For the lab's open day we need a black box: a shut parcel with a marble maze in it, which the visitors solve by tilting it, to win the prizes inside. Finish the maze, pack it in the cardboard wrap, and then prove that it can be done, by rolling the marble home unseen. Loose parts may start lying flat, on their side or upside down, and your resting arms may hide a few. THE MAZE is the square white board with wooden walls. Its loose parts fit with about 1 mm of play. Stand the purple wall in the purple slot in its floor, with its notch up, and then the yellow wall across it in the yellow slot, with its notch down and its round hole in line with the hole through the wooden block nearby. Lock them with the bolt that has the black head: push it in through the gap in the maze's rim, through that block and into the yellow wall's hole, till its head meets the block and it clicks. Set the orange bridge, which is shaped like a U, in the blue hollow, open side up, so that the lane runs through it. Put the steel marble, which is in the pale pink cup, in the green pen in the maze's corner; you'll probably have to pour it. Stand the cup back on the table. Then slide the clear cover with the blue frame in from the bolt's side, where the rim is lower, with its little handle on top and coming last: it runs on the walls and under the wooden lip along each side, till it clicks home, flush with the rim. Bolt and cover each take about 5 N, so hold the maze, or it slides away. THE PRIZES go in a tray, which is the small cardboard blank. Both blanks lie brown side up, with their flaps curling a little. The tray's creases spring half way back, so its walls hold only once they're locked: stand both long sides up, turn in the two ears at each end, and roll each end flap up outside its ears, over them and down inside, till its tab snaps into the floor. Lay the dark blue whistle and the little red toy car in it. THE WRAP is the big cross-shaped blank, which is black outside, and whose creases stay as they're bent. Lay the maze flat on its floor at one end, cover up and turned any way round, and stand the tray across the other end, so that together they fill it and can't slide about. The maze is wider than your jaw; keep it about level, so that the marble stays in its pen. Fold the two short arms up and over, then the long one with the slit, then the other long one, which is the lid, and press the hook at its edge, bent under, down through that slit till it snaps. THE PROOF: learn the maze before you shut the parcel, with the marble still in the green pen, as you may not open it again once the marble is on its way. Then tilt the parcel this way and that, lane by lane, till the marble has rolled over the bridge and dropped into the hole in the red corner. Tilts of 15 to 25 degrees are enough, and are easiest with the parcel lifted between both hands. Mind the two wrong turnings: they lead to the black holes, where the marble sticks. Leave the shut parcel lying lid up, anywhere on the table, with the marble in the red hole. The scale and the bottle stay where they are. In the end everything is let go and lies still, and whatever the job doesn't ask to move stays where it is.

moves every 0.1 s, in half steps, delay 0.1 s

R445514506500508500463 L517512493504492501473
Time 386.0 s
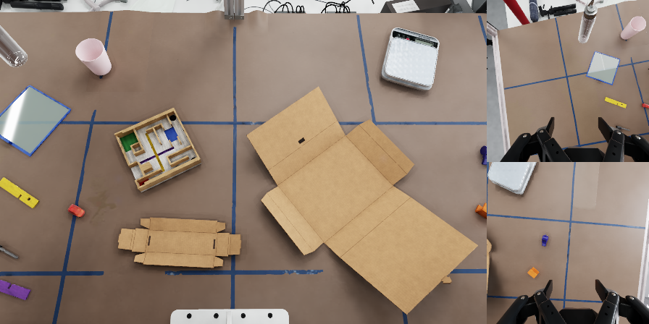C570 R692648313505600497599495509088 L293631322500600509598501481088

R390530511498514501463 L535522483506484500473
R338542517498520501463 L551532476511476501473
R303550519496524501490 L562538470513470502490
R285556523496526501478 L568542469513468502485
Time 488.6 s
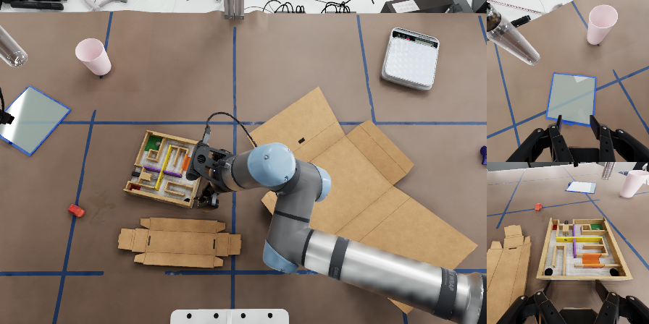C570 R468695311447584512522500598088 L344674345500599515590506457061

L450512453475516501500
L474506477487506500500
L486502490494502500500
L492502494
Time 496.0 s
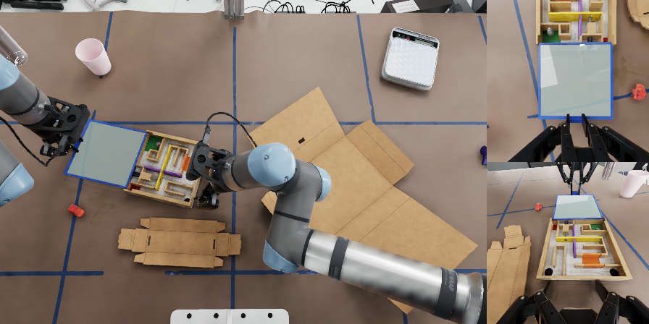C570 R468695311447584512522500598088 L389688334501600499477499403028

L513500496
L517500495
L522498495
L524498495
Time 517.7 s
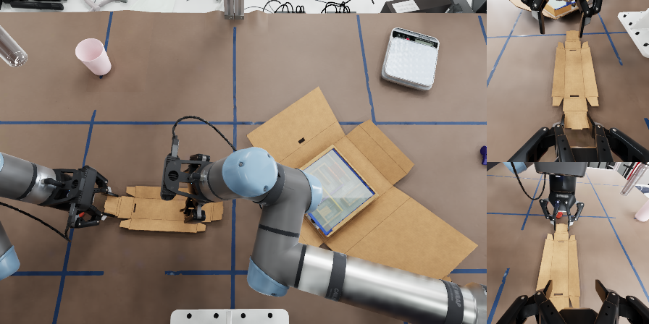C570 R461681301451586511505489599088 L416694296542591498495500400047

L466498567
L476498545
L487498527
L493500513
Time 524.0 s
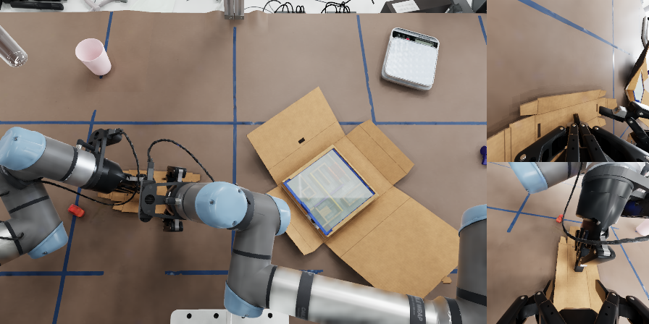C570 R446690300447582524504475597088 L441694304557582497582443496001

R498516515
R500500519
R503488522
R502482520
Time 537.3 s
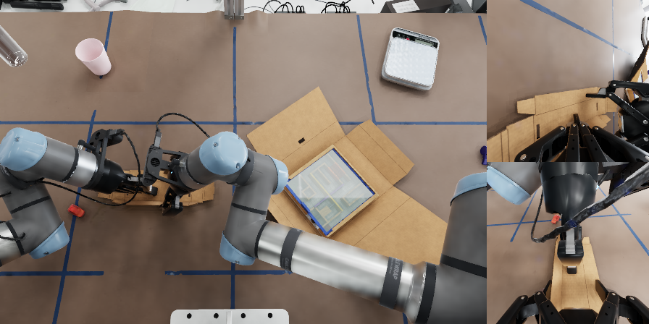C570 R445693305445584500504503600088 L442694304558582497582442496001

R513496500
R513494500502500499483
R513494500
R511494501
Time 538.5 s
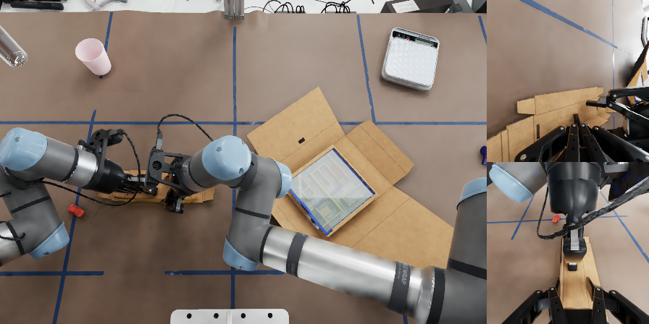C570 R447692305446584502504500600056 L442694304558582497582442496001

hold
hold
hold
hold
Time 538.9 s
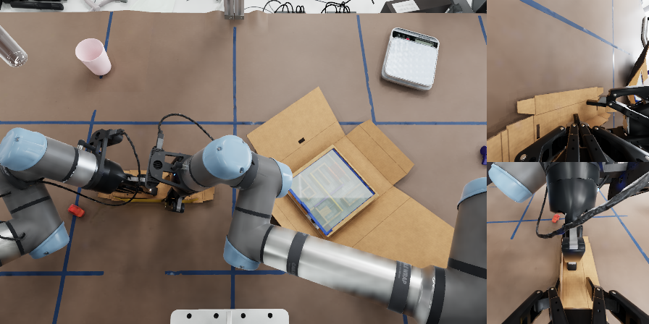C570 R447692305446584502504500600056 L442694304558582497582442496001

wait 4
R497496503498500501532
R496496508496500501532
R495494512496500499532
R495494516494500500532
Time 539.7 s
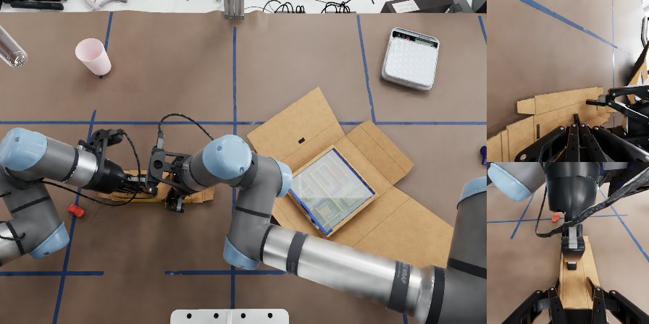C570 R447692305446584502504501600064 L442694304558582497582442496001

R495494518494500500517
R495494518
R497494516
R496494514496500501500
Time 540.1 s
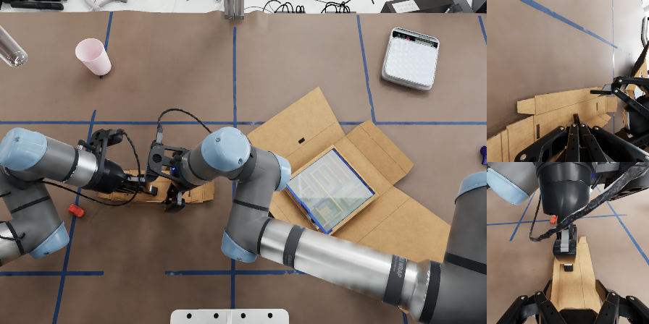C570 R447692307446584499504503600088 L442694304558582497582442496001

R496494514
R497496511
R497496509
R498496507
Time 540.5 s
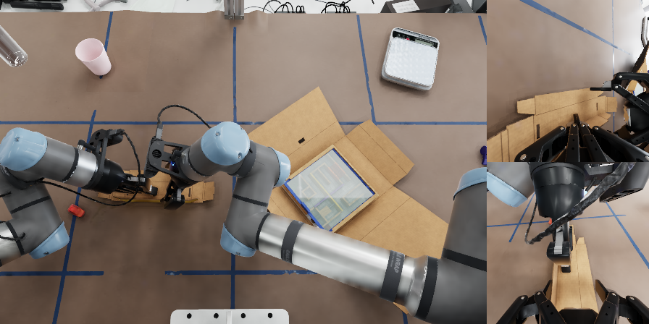C570 R446691309446584498504504600088 L442694304558582497582442496001

R499500504
R499502503
R499506503
R501508502
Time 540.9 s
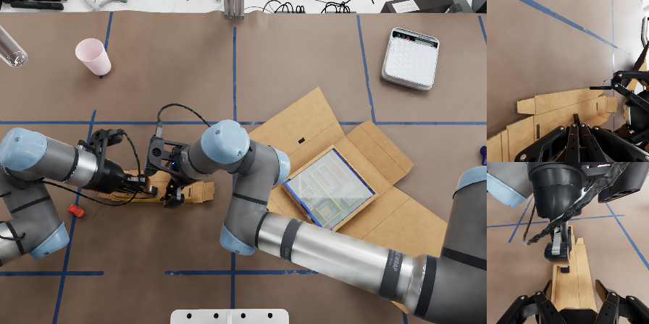C570 R446691309446584498504505600088 L442694304558582497582442496001

R501508502
R500508500
R500506500
R500506500
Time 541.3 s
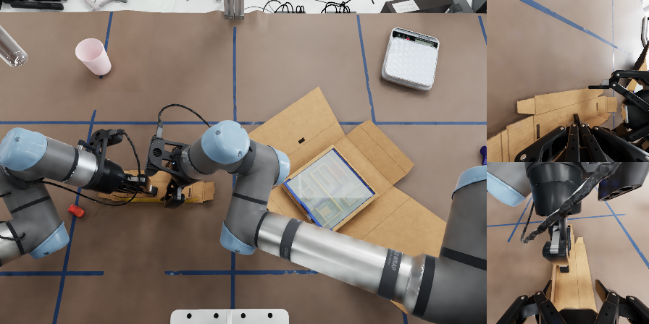C570 R446692310446584498504505600088 L442694304558582497582442496001

R500508500
R499508498
R499508498
R499510498
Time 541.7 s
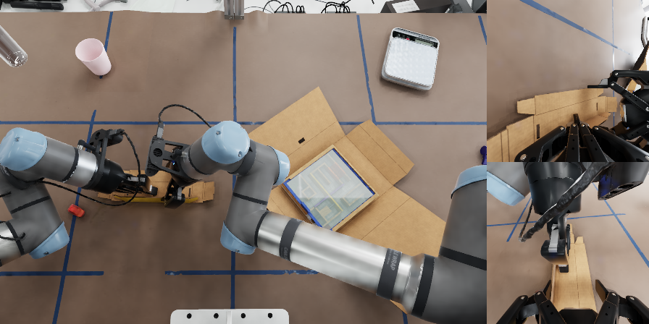C570 R446693310445584498504505600088 L442694304558582497582442496001

R499510498
R499510498
R499508498
R499506498
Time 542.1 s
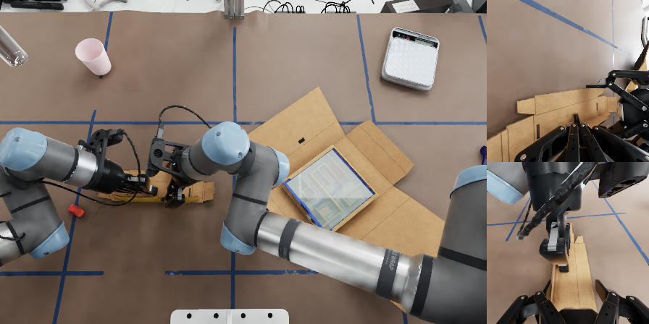C570 R446694310445584498504505600088 L442694304558582497582442496001

R499504498
hold
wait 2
R501500496487500500500
R501496496479500500500
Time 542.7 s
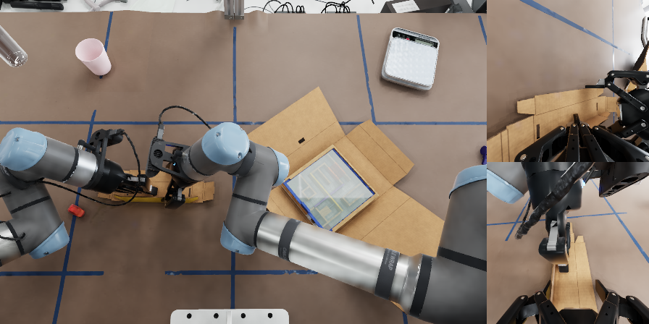C570 R446694310445584498504505600088 L442694304558582497582442496001

R500492494469500501500
R501486496463500501500
R501486496467500502500
R500488494471500501500
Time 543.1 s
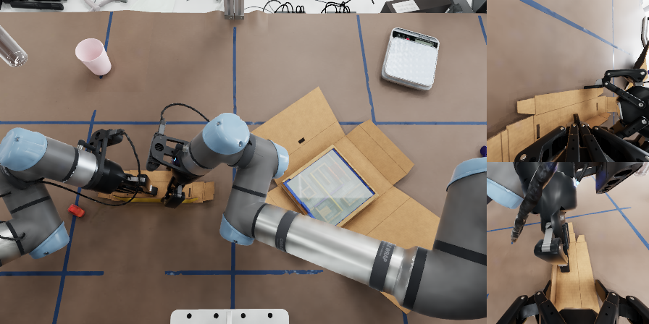C570 R446694309445583491504514599088 L442694304558582497582442496001

R500484492494500500500
R499480490516500499500
R499482490527500500500
R502490485531500499500
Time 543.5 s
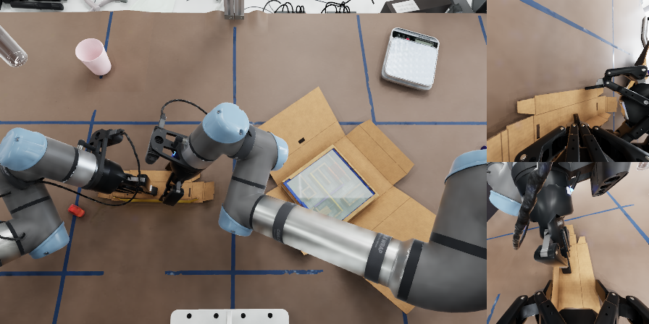C570 R445692308445582485504521598088 L442694304558582497582442496001

R503494484529500499500
R504496486527500498500
R504498486523500499500
R503500489520500498500
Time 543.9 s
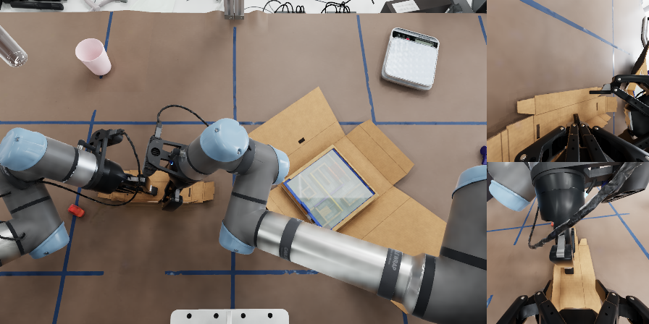C570 R445691307445584495504508600088 L442694304558582497582442496001

R503500491516500499500
R504500492510500499468
R506498494506500498468
R509496495502500499468
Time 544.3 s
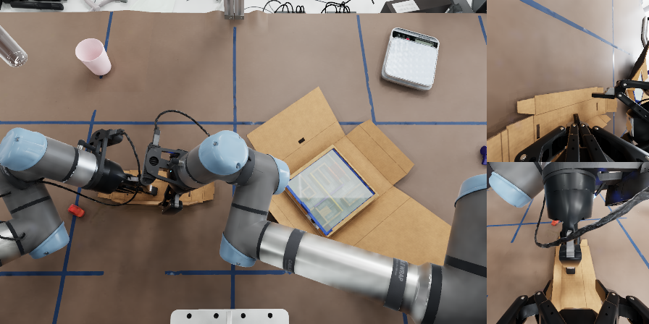C570 R445690306446584501504501600088 L442694304558582497582442496001

R509494495
R510494497500500500483
R510492497
R508494500
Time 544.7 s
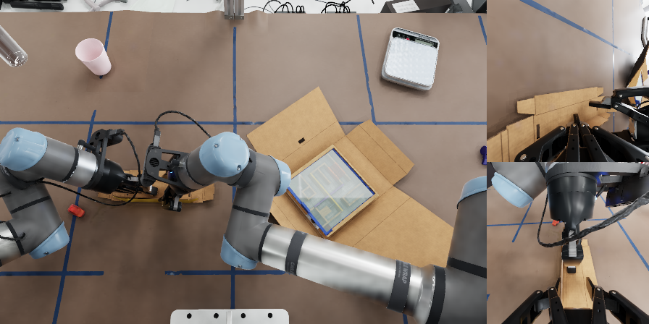C570 R446689305446584502504500600056 L442694304558582497582442496001

R508496500
R506498500
R506500500
R504500501
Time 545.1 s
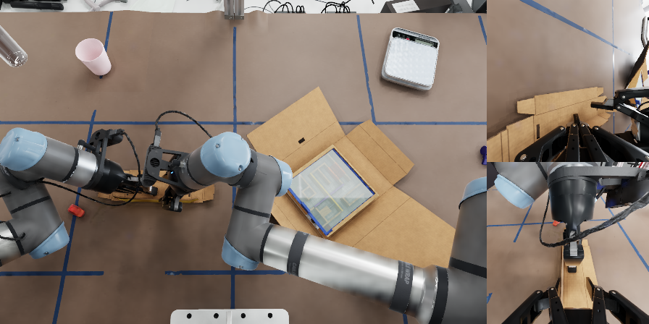C570 R446689305445584502504501600056 L442694304558582497582442496001

R505500503
R505500503
R503500501
R503502501
hold
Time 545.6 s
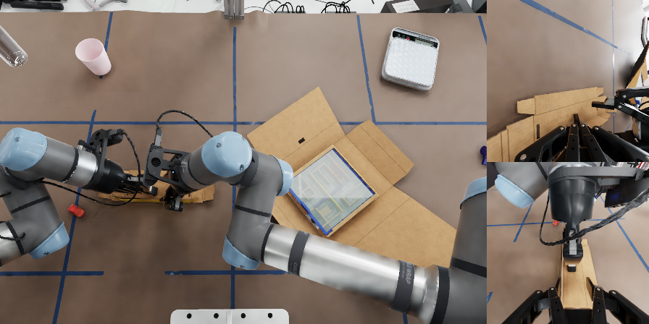C570 R447689305446584502504501600056 L442694304558582497582442496001

hold
hold
R499502504500498500532
R496504508497498499532
R495504512496496499532
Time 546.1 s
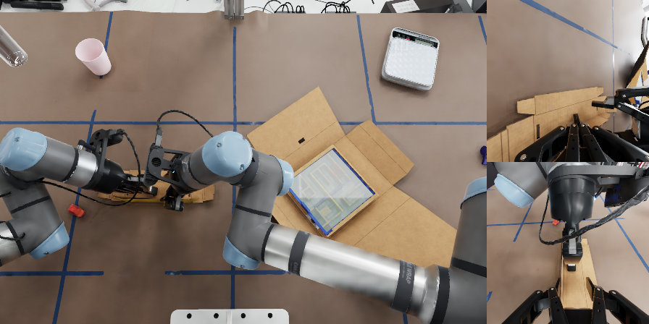C570 R447689305446584502504501600056 L442694304558582497582442496001

R490502516494496500532 L497504499
R488502516494496502517 L497504499
R488502516494496502500 L497504499
R491500513 L497504499
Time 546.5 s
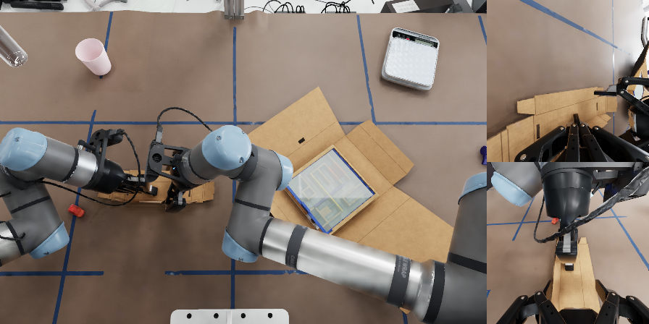C570 R447690307446584499503503600088 L442694304558582497582442496001

R491500513 L497504499
R491500511496498501500 L497504499
R491500511 L497504499
R492498507 L497504499
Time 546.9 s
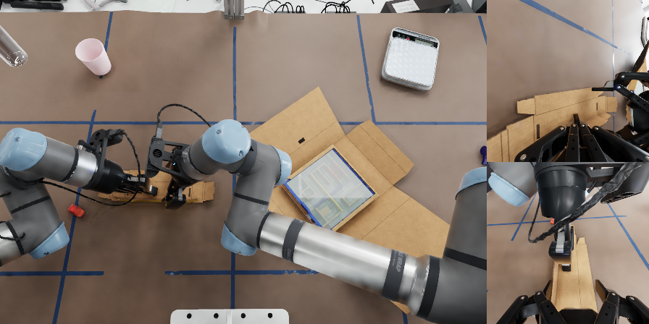C570 R447691309446584497502504600088 L442694304558582497582442496001

R493498504 L497504499
R494500502496498501500 L497504499
R494502502 L497504499
R494504500494500500500 L497504499
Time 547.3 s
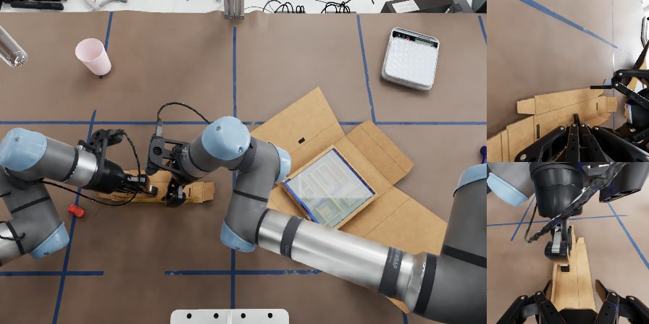C570 R447691309446584496501506600088 L442694304558582497582442496001

R494504500 L497504499
R494504500494500500500 L497504499
R494504500 L497504499
R494504500494500502500 L497504499
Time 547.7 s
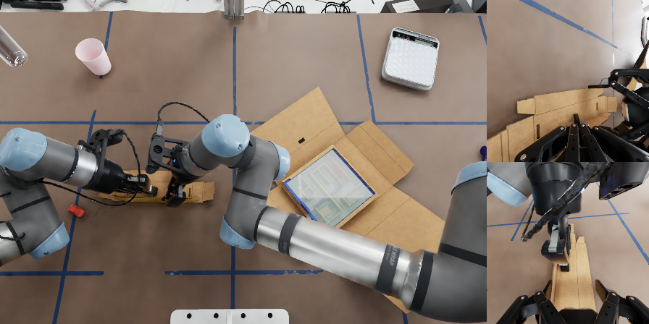C570 R447692310446584494501508600088 L442694304558582497582442496001

R496504499 L497504499
R496504499 L497504499
R496502499494500502500 L497504499
R495502497494500500500 L497504499
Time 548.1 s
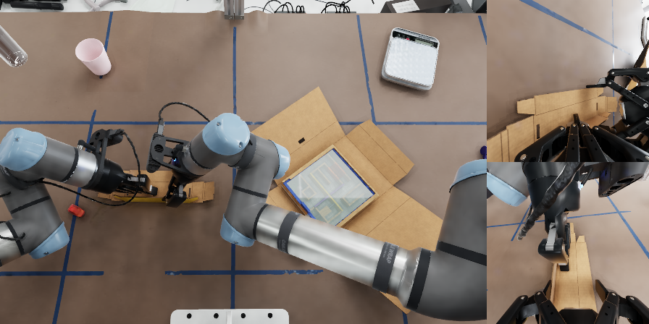C570 R447693310446584492501510600088 L442694304558582497582442496001

R495502497492500500500 L497504499
R495502497492500500500 L497504499
R493504498494500500500 L497504499
R493504498 L497504499
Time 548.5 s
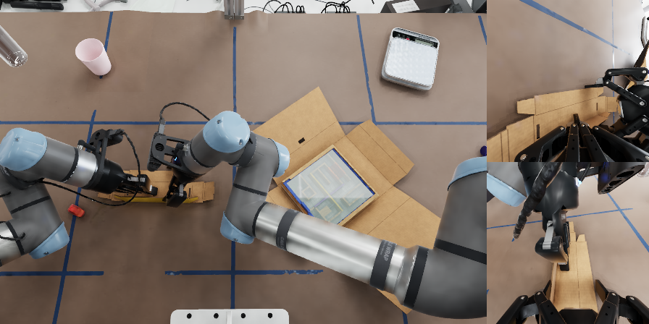C570 R447694309446584490501513599088 L442694304558582497582442496001

R493502498 L497504499
R494500500 L497504499
R496498499 L497504499
R496498499 L497504499
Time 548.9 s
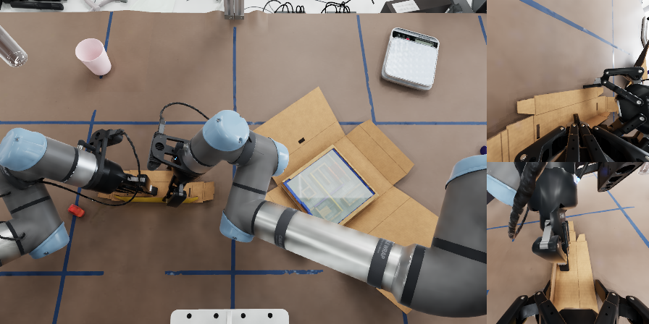C570 R446695309446583489501514599088 L442694304558582497582442496001

R496498499 L497504499
R496498499 L497504499
R496498499 L497504499
R497498499 L497504499
R497498499 L497504499
R497498499 L497504499
R497498499 L497504499
R497498499 L497504499
R497498499 L497504499
R497498499 L497504499
R497498497 L497504499
R496500495 L497504499
R496500495 L497504499
R498500492 L497504499
R497500490 L497504499
R496500489 L497504499
R497500490 L497504499
R498500492 L497504499
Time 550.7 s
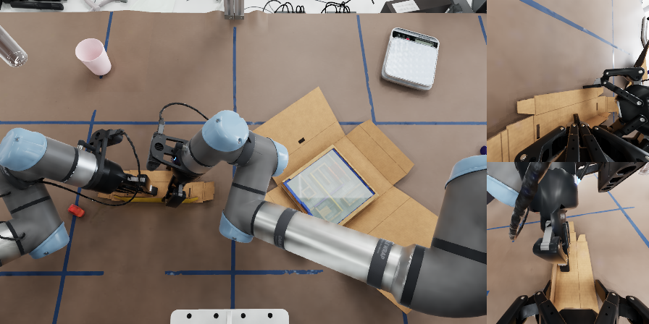C570 R446695309446583489501514599088 L442694304558582497582442496001

R498500494 L497504499
R498500494 L497504499
R498500494 L497504499
R498500494 L497504499
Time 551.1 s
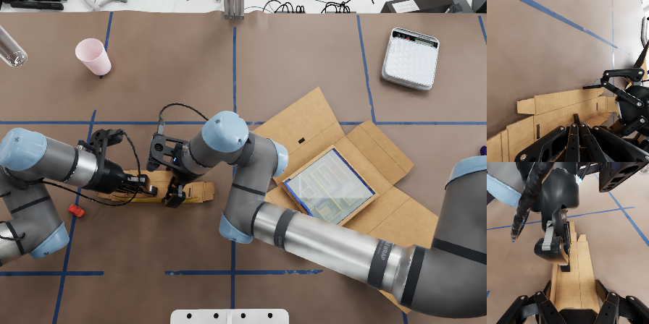C570 R446695309446583489501514599088 L442694304558582497582442496001

L497504499
L497504499
L497504499
L497504499
L497504499
L497504499
L497504499
L497504499
R499502498 L497504499
R499502496 L497504499
R499502496 L497504499
R500502494 L497504499
R500502494 L497504499
R500502494 L497504499
R500502494 L497504499
R500502494 L497504499
R498502494 L498504501
R498502494 L498504501
R498502494 L498504501
R498502494 L498504501
R498502494 L497504499
R498502494 L496504499
R498502494 L496504499
R498502494 L497504499
R498502494 L497504499
R498502494 L497504499
R498500494 L497504499
R498498494 L496504501
R498498494 L496504501
R498496494 L496504499
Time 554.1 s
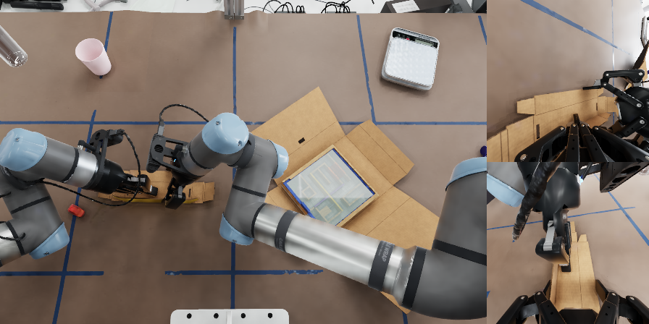C570 R446695308446583489502514599088 L442694304558582497582442496001

R498492494 L496504501
R498488494 L496504501
R498484494 L496504501
R498480494 L496504501
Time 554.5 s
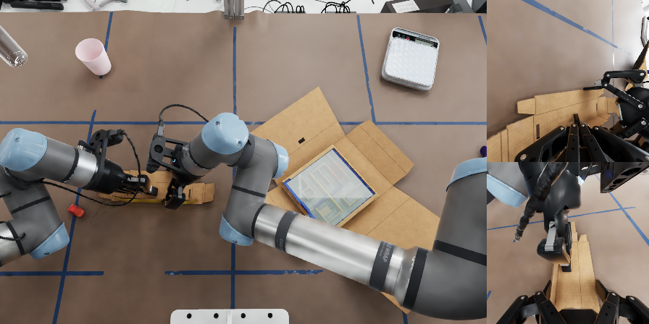C570 R446694308446584489502514599088 L442694304558582497581442496001

R498480492 L496504501
R498480492 L496504501
R499480490 L496504501
R499482490 L496504501
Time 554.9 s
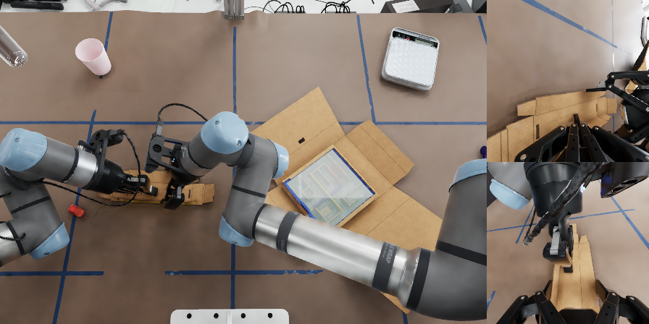C570 R446692307446584489502514599088 L442694304558582497581442496001

R500486492 L496504501
R501492497 L496504501
R503494501 L496504501
L496504501
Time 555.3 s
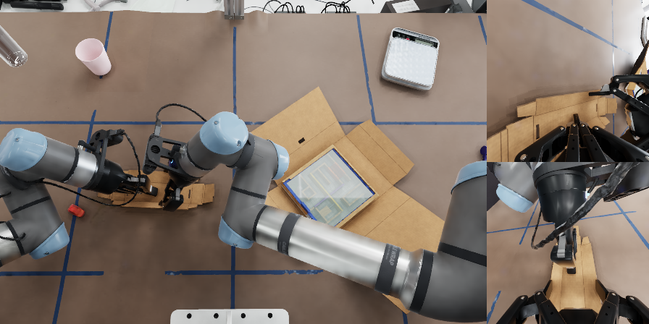C570 R446690306446583488501514599088 L442694304558582497581442496001

L496504501
L496504501
L496504501
L496504501
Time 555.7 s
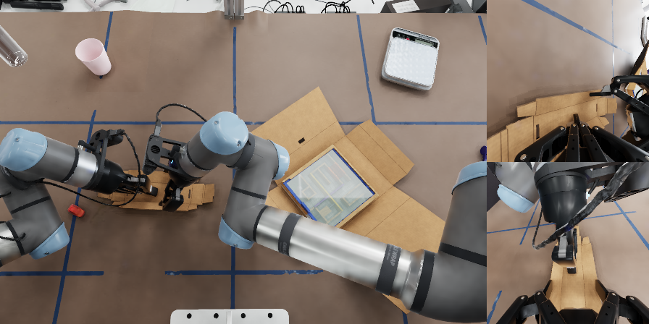C570 R446690305446583489501514599088 L442694304558582497581442496001

L496504501
L496504501
L496504501
L496504501
L496504501
L496504501
L496504501
R497492505492502500500 L496504501
R497482511484504501500 L496504501
R497484518478504503500 L496504501
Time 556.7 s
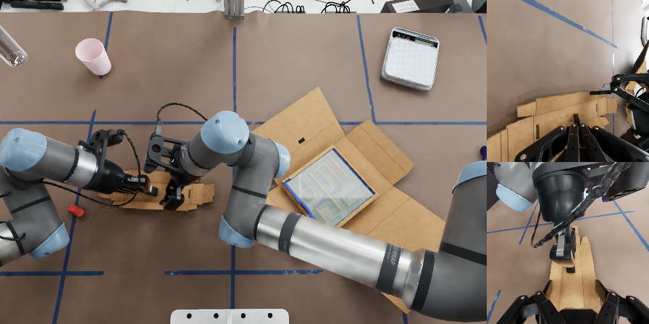C570 R446690306446583489501514599088 L442694304558582497581442496000

R495486525476504503500 L496504501
R497504518482502502500 L496504501
R497518511488502502500 L496504501
R497524503492502500500 L496504501
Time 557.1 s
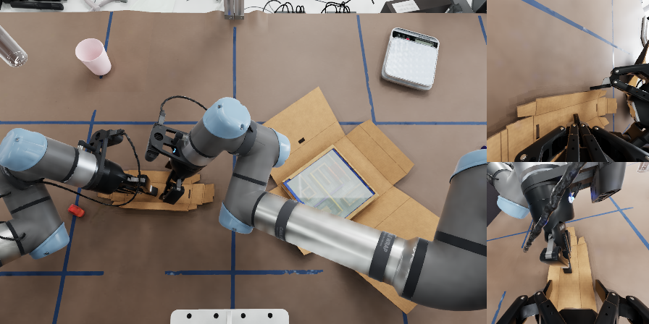C570 R446689309445582482503524597088 L442694304558582497581442496000

R497524497 L496504501
R496516489 L496504501
R496510480 L496504501
R494494475 L496504501
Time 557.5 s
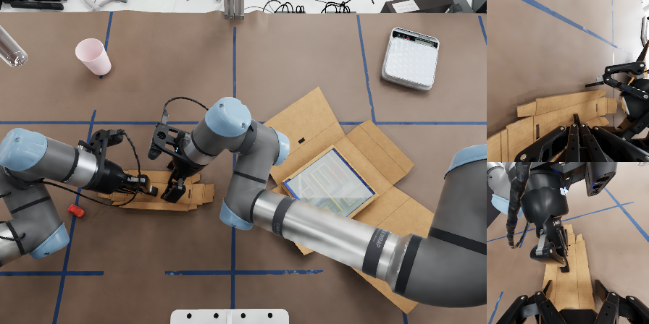C570 R447692309445581480504526596088 L442694304558582497581442496000

R494482473 L496504501
R497482471504500499500 L496504501
R499486469508500500500 L496504501
R498490467510498499500 L496504501
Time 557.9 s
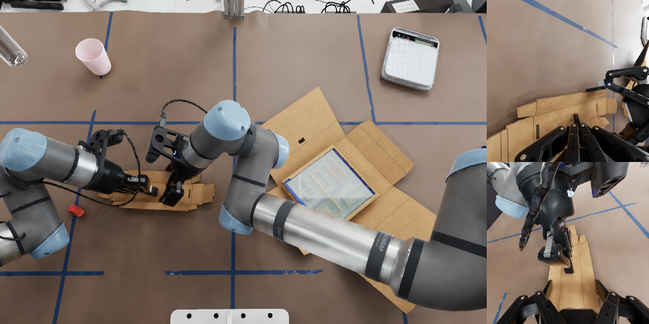C570 R446691307445581481504526597088 L442694304558582497581442496000

R498496465510498499500 L496504501
R499500471508498500500 L496504501
R499502475515500500500 L496504501
R499506477518500498500 L496504501
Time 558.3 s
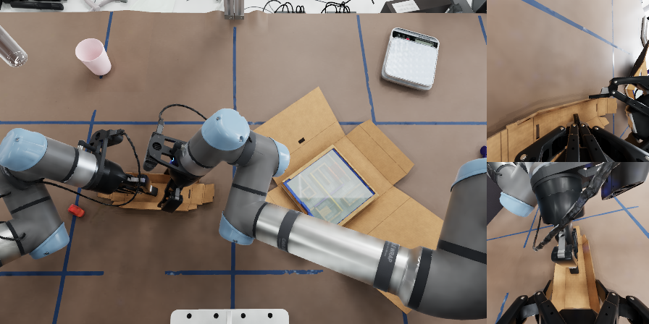C570 R446690304445582484504522598088 L442694304558582497581442496000

R498508480523500499500 L496504501
R498508482523500499500 L496504501
R499508484533500498500 L496504501
R500510485543500497500 L496504501
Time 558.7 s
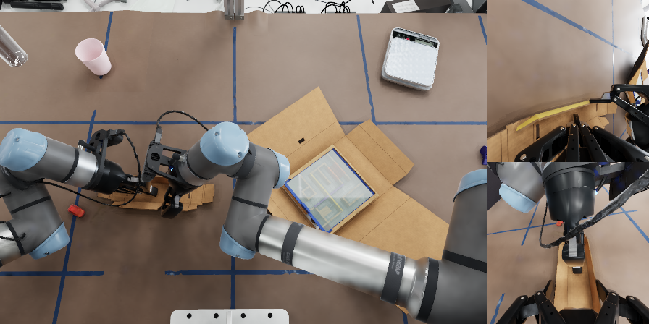C570 R446690302445583492504513599088 L442694304558582497581442496000

R499508490537500499500 L496504501
R500508492527498498500 L496504501
R500506494515498500500 L496504501
R499508496506498500500 L496504501
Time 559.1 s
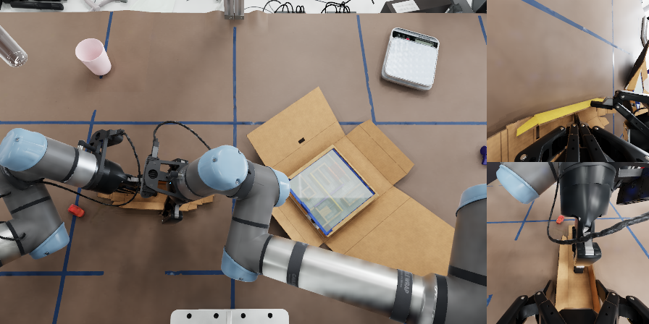C570 R446691301446584503504499600088 L442694304558582497581442496000

R499508496 L496504501
R499508496 L496504501
R499510496 L496504501
R499508496 L496504501
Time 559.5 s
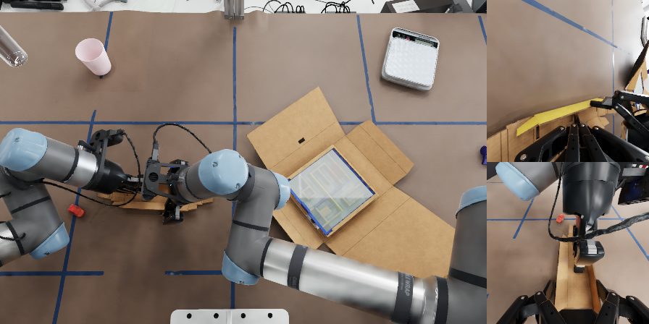C570 R446692301446584506503496600088 L442694304558582497581442496000

R497506497 L496504501
R497506497 L496504501
R496506495 L496504501
R497506497 L496504501
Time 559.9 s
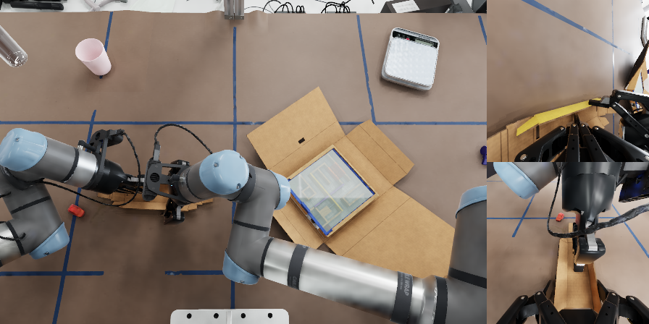C570 R446693301446584506503496600088 L442694304558582497581442496000

R495506497498500501500 L496504501
R495506497 L496504501
R495506497 L496504501
R494502495 L496504501
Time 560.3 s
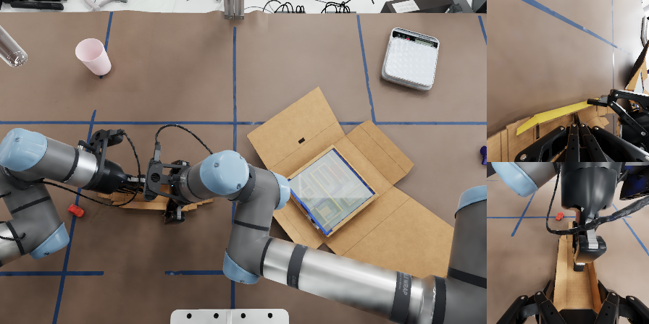C570 R446694302446584505503496600088 L442694304558582497581442496000

R497500497 L496504501
R497500497 L496504501
R497498497 L496504501
R497498497 L496504501
R497498497 L496504501
R497498497 L496504501
L496504501
L496504501
L496504501
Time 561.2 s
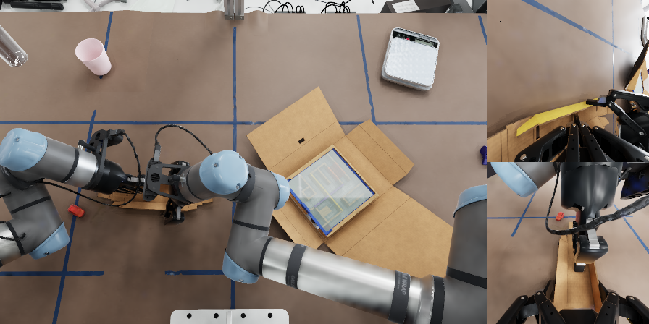C570 R446695301446584505503496600088 L442694304558582497581442496000

L496504501
L496504501
L496504501
L496504501
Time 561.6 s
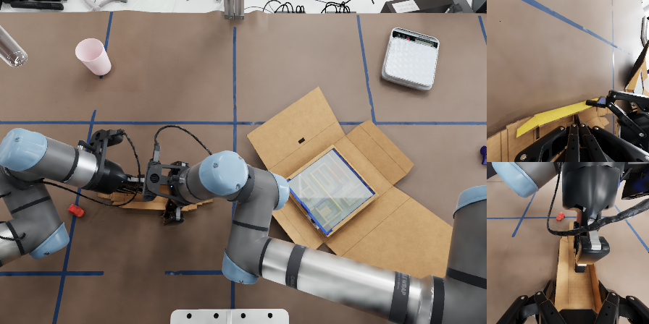C570 R446695301446584505503497600088 L442694304558582497581442496000

L496504501
R502504506497500499500 L496504501
R501506510494500500500 L496504501
R502508512492500500500 L496504501
R503508516492500500500 L496504501
R503504516 L496504501
R502502514 L496504501
